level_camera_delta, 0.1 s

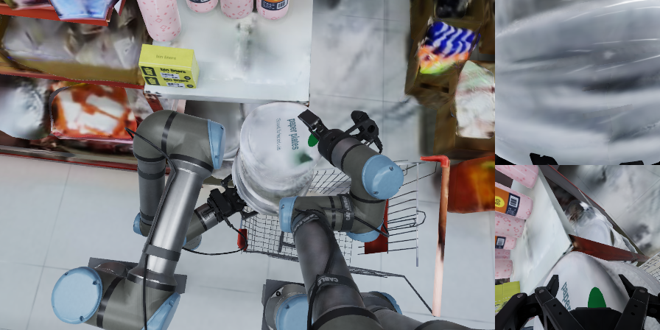R 165 885 370, -30 70 65, 59 67 -45, 88. L 40 1128 272, 84 8 53, 53 0 -85, 88. Camera 893, 0 96 29, 100 0 0

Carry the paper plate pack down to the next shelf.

R494516501501499500500 L495516499499499500500
